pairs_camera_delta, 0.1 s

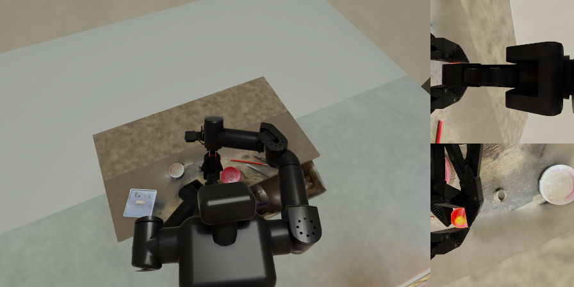R -13 60 1336, 0 49 87, 2 -87 49, 34. L -14 59 1334, 2 -58 81, 100 1 -1, 34. Camera 1254, -1 -49 -87

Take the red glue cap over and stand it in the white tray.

R: position x=+0 y=+0 z=+0 rotation rx=+0.0 ry=-0.1 rz=+0.0 grip=-34 | L: position x=+0 y=+0 z=+0 rotation rx=+0.0 ry=+0.1 rz=+0.1 grip=-34
